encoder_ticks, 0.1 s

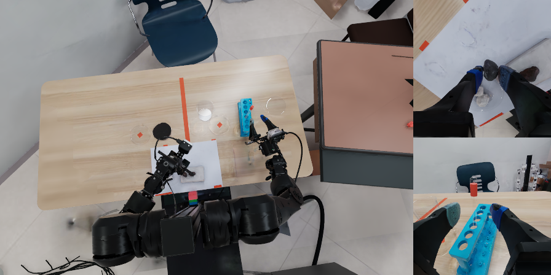R joints 5 39 -30 41 39 26 57, 330 -295 137, 97 21 6, 22 -97 -14, 41. L joints -4 -12 39 92 -11 -1 73, 211 32 44, 18 -16 -97, -66 -76 0, 20. Camera 68 -54 1015, 23 -4 -97, -14 -99 0
2102,2496,1706,2511,2493,2345,2695,41,2003,1917,2496,3099,1919,2041,2881,20

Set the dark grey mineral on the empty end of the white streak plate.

2102,2496,1706,2511,2493,2345,2695,42,1976,1901,2567,3107,1903,1991,2881,0
